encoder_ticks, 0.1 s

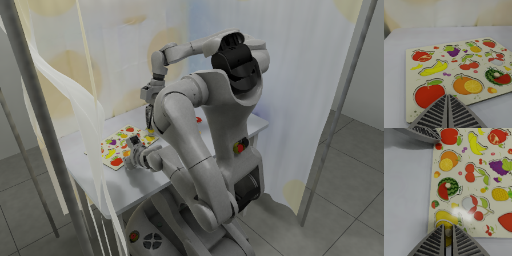R joints 14 -46 -96 -108 29 -42 58, 316 -33 62, -7 33 -94, 98 21 0, 10. L joints 123 5 7 -152 2 43 2, 238 170 21, 82 -9 -57, -11 -99 0, 0. Base. Camera -710 673 895, 59 -57 -56, -69 -72 0
2206,1526,959,819,2378,1568,2706,10,3453,2100,2127,319,2070,2539,2069,0,0,0,2048

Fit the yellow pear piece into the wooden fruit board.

2202,1549,950,836,2364,1593,2716,5,3452,2100,2127,320,2069,2543,2067,0,0,0,2048
